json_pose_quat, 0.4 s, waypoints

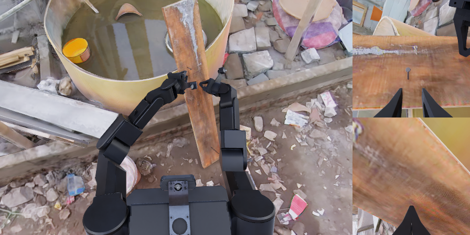R 652 -136 573, 58 66 -48, 7 -63 -77, 0. L 638 -49 682, 79 -51 -34, -49 -19 -85, 23. Camera -8 3 1603, 42 0 -91, -3 -100 -1
{"right": {"position": [0.652, -0.136, 0.573], "rotation": [0.418, -0.854, 0.100, -0.293], "gripper": 0.000}, "left": {"position": [0.638, -0.049, 0.682], "rotation": [0.161, -0.539, 0.617, -0.551], "gripper": 0.023}}

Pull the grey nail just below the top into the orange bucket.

{"right": {"position": [0.653, -0.136, 0.574]}, "left": {"position": [0.639, -0.050, 0.684], "rotation": [0.162, -0.537, 0.616, -0.553], "gripper": 0.024}}
